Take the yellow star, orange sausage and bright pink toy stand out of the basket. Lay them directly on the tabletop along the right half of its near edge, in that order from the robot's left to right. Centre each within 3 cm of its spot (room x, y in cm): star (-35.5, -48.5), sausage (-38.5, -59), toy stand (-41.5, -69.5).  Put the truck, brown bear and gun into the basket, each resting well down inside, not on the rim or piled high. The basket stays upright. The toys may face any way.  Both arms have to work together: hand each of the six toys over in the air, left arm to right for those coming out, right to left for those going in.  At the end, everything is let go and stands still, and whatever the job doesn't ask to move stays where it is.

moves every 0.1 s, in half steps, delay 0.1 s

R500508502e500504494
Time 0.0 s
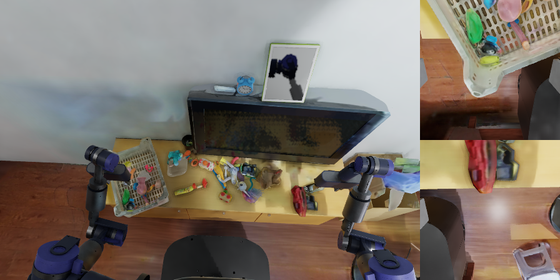C562 R636779337501600503600499493089e641765278 L397781346499600498600501493090e388766291

R500532504502504498500e497512476
R496564504504508496500e496522450
R494594502506510496500e495530426
R492614496506512498500e494532408
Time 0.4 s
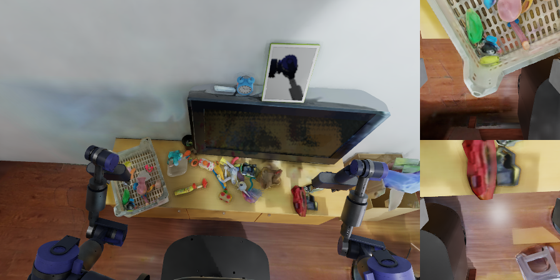C562 R636788339502600506599498489089e641768272 L397781346499600498600501493090e388766291

R489626484506514498500e493530396
R487630473506514498500e493524390
R486628465506514500500e493518388
R486616459506512500500e493512394
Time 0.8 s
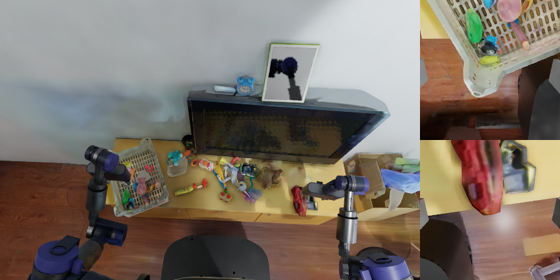C562 R633814336504599510598499479089e639774251 L397781346499600498600501493090e388766291

R486598457506510502500e494506408
R488572462504508502500e495502428
R493542474502506500500e496500458
R498514490e497500484
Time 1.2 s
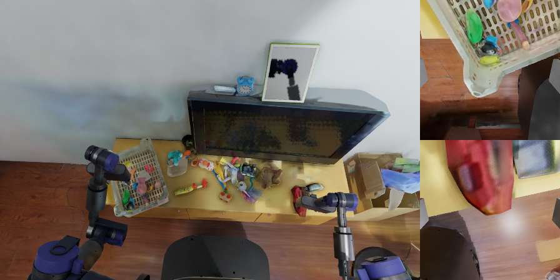C562 R631833328503599513596501472089e638775234 L397781346499600498600501493090e388766291

hold
hold
hold
hold
hold
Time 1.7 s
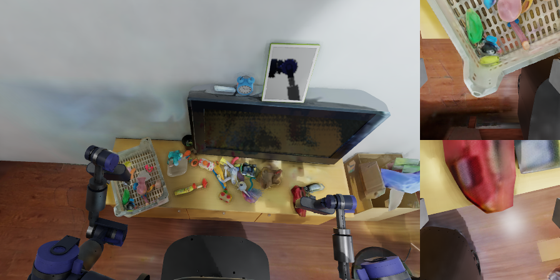C562 R631834327503599513596501472089e638775232 L397781346499600498600501493090e388766291

hold
R500522506e498500498
R503568512e492502498
R503602512e486502497
R500586506e488502497
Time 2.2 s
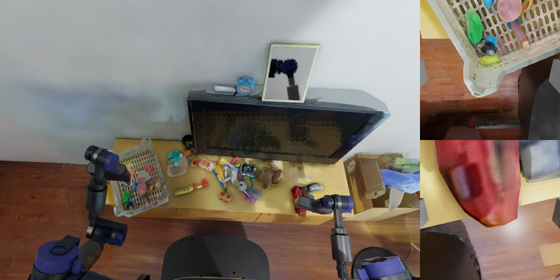C562 R631843329504599514596501471089e637775232 L397781346499600498600501493090e388766291

R498538500e494500498
R500508500
hold
hold
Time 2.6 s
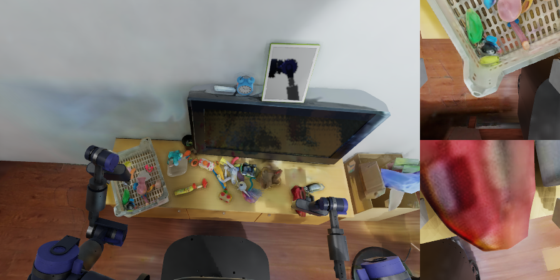C562 R631852329504599513596500471089e636775232 L397781346499600498600501493090e388766291

hold
R500504500
R500510500
R500508500
R500506500
R500504500500502500494
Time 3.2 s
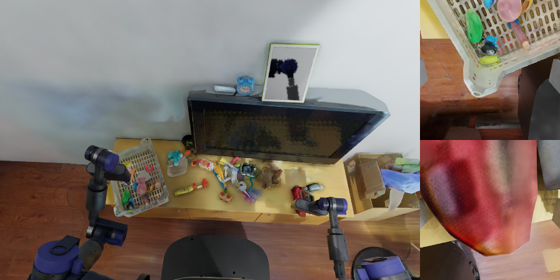C562 R631852329504599514596501471089e636775232 L397781346499600498600501493090e388766291

R500502500500502500494
R500500500500500500488
R500500500500500500488
R500500500500500500488
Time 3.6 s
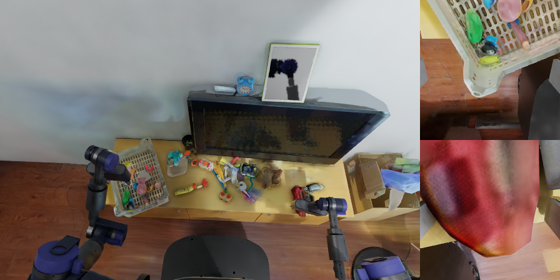C562 R631853329504599514596500471076e635775232 L397781346499600498600501493090e388766291

R500500500500500500488
R500500500500500500488
R500500500500500500488
R500500500500500500488
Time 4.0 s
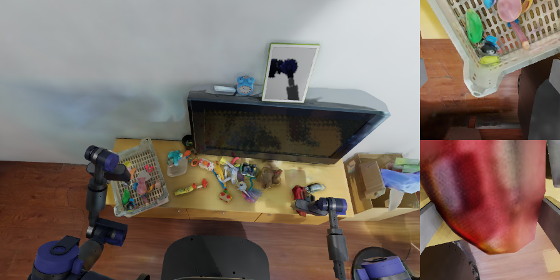C562 R631853329504599514596500471067e635775232 L397781346499600498600501493090e388766291

R500500500500500500494
R500500500500500500494
R506474506500500500494
R512450509500502500504
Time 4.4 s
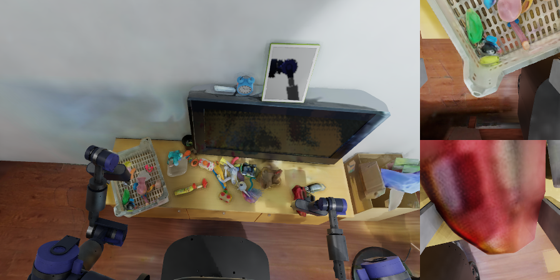C562 R631852329504599513596500471067e636775232 L397781346499600498600501493090e388766291

R519462513
R523482517
R521488517
R521488517
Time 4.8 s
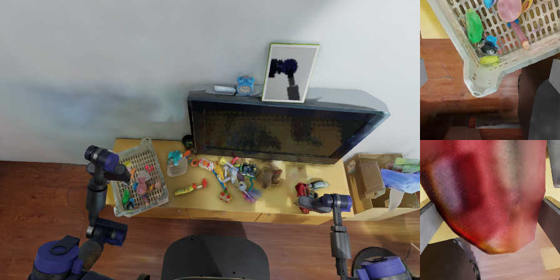C562 R634846332504599514595501470067e637775235 L397781346499600498600501493090e388766291

R521490515
R523494517
R523498517500502500500
R523498517
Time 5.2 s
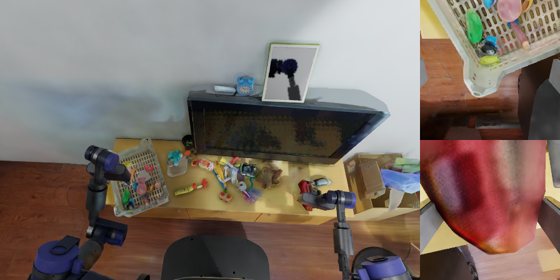C562 R638844335504599514595501470067e640775238 L397781346499600498600501493090e388766291

R523498517
R523500519
R525500519
R521498515
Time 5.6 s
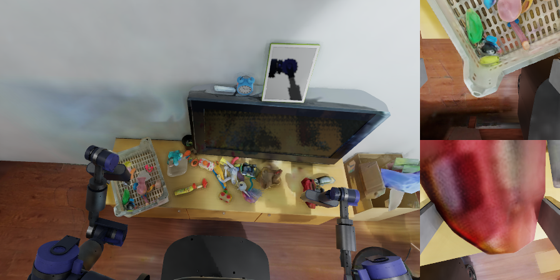C562 R643844339504599513595501469067e641774242 L397781346499600498600501493090e388766291

R521500515500502500500
R523502517
R523502519
R523502517
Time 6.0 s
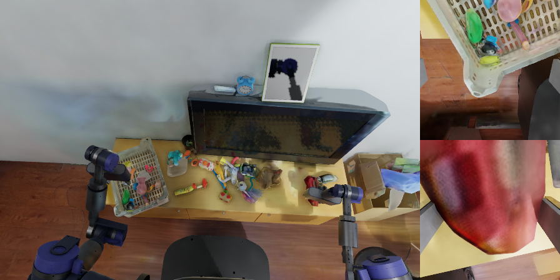C562 R648845342504599513595501468067e643774245 L397781346499600498600501493090e388766291

R521502515
R519502513500502500500
R515500511
R510504510
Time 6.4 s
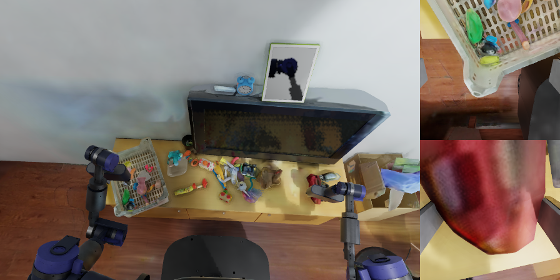C562 R652845345504599513595501468067e645773248 L397781346499600498600501493090e388766291

R510510508
R508512508
R508510506
R506508506
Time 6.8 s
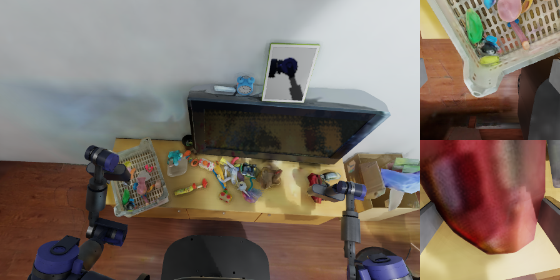C562 R653847346504599513595501467067e645773249 L397781346499600498600501493090e388766291

R506508506
R506506506
R506506504
R504506504
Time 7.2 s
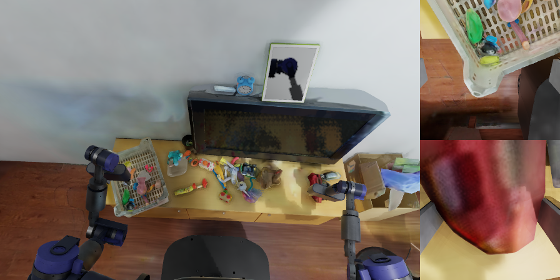C562 R655849347504599513595501467067e646772250 L397781346499600498600501493090e388766291

R504506504500502500500
R502504502
R502504502
R500506500
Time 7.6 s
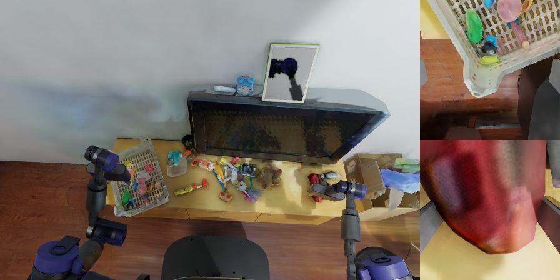C562 R655850348504599513594501467067e646772251 L397781346499600498600501493090e388766291

R500504500
R502504502
R502504502
R500504502
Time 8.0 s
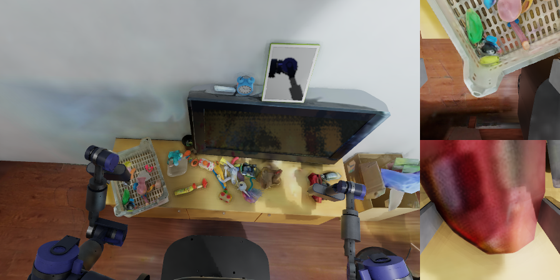C562 R656851348504599513594501467067e646772251 L397781346499600498600501493090e388766291

R502504500
R502504500
R500506502
R500506502
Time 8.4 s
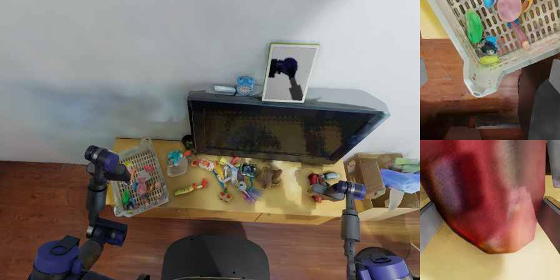C562 R656852348504599513594501466067e645772251 L397781346499600498600501493090e388766291

R502504500
R502502500
hold
hold
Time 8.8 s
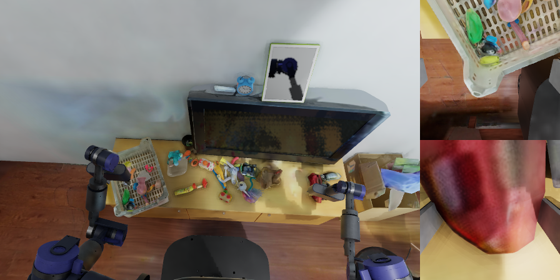C562 R656852348504599513594501466067e645772251 L397781346499600498600501493090e388766291

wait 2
L502506508e498500500
L505522528e490496502
L508544554e482494505
L507564572500502500500e474490507
L504584582502500498500e468488509
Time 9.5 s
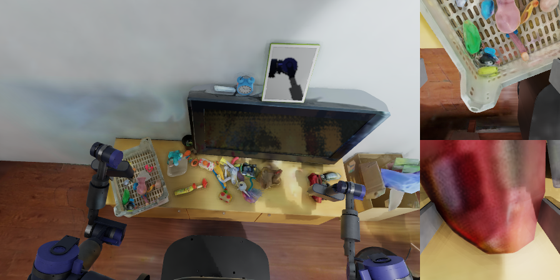C562 R656853348504599513594501467067e645772251 L399788354499600498600501492090e385765291

L496600584e464486508
L485610577500494500500e462484510
L475612567500492500500e464484510
L466606556502492500500e466484507
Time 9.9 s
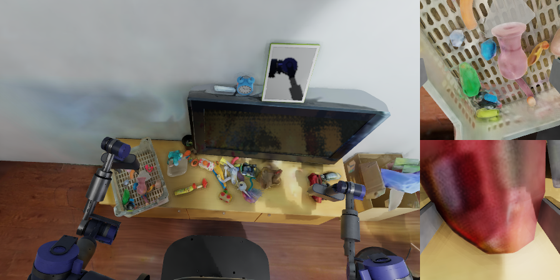C562 R656853348504599513594501467067e645772251 L397810370500600498600500495090e378763293

L464590544502490500500e472486505
L465570530500492500500e478488505
L477542515500496500500e486494503
L490516506e494498500
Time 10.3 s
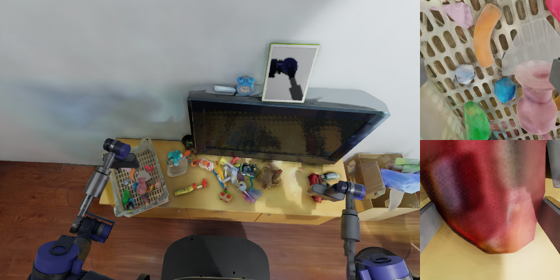C562 R656853348504599513594501467067e645772251 L391827378501600499600499501090e373760295

L498504500
hold
hold
hold
L500500502500500500460
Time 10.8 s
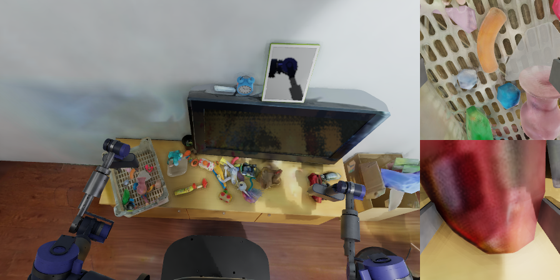C562 R656853348504599513594501467067e645772251 L390828379501600499600499501090e373760295

L500500500500500500460
L500500500500500500469
L500500500500500500487
L500500500500500500494
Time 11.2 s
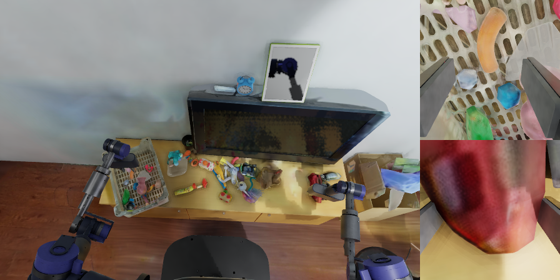C562 R656853348504599513594501467067e645772251 L390828379501600499600499501046e373760295

hold
hold
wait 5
L500534502500496500500e506504496
L502598502500492500500e520512491
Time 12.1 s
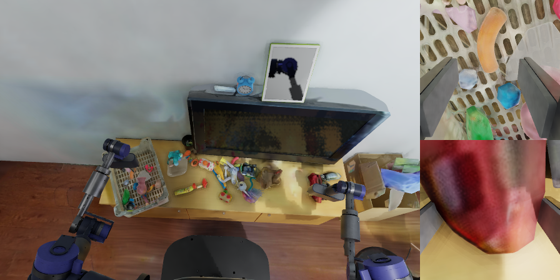C562 R656853348504599513594501467067e645772251 L390829380501600500600499502043e373760295

L500610496500492500500e522514491
L502558494e512508495
L502512498
hold
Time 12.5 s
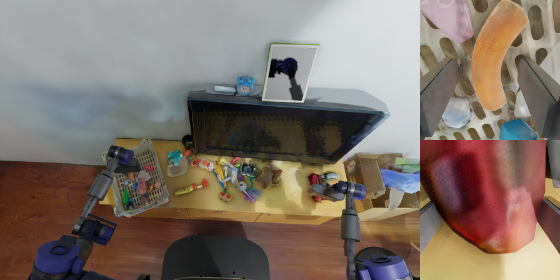C562 R656853348504599513594501467067e645772251 L390845379501600499600499505043e375762293

hold
hold
R500500500500500500518 L500500500500500500495
R498500500500500500518 L500500500500500500495
R500500500500500500507 L500500500500500500490
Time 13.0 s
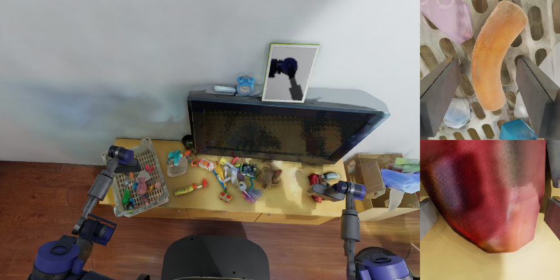C562 R656853348504599513594501467081e645772251 L390845379501600499600499506040e375762293

L500500500500500500490
L500500502500500500490
L500500500500500500490
L500500500500500500490
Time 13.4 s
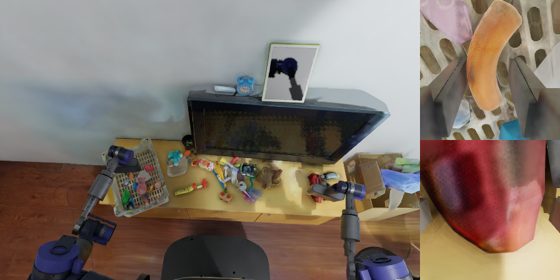C562 R656853348504599513594501467085e645772251 L390845379501600500600499506029e375762293

L500500500500500500495
L500500500500500500495
R500482500 L498484500500500500495
R500466500 L500468500500500500505
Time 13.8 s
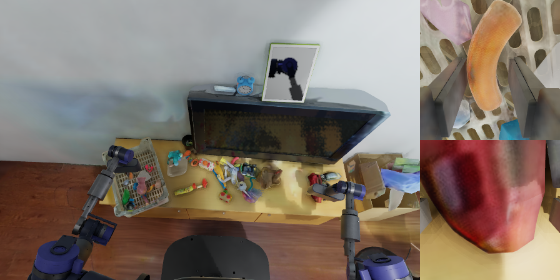C562 R656852348504599513594501467085e645772251 L390844379501600499600499505029e375761293

R480446501500500504505 L500450500
R458434502500500510505 L500440500
R434432501499500518500 L502438500
R418434502499500526500 L504440500502502496500
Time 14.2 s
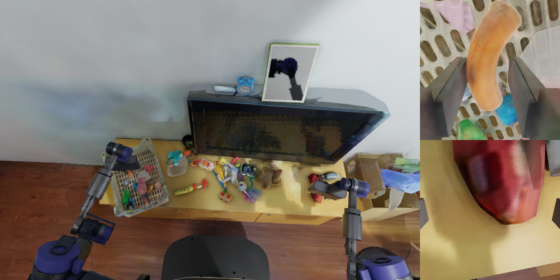C562 R651841348499599512594505467089e645772252 L391834378500600499600500505029e374761293

R410434502499500530500 L512440499507508488500
R408436502497500530500 L520442497511512481500
R408438502497500530500 L536446490513514475500
R410438502499500528500 L547446486517516473500
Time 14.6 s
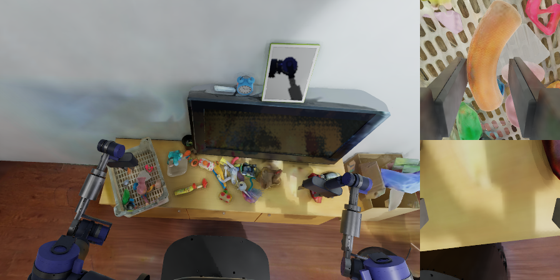C562 R632827348478597511591524466089e641773256 L395821379511599505599489498029e370761291

R412438500499500528500 L565446481517518471500
R410438502497498530500 L577446479515518471500
R410438502497498530500 L585444478517518471500
R410436502499500530500 L587444476517518473500
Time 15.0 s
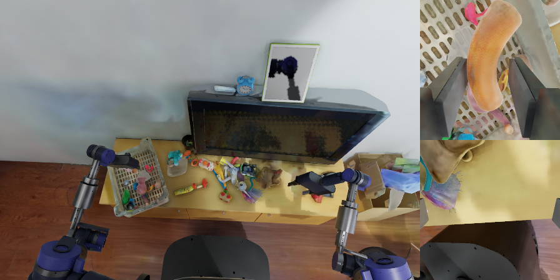C562 R614814348458590509584543466089e633773261 L408809375532593515594470484029e369764283

R410436502499500530500 L587446476515518473500
R410436502497500528500 L587444478517518471500
R410438502497500528500 L587444478517516471500
R410436502499498530500 L587444476515516471500
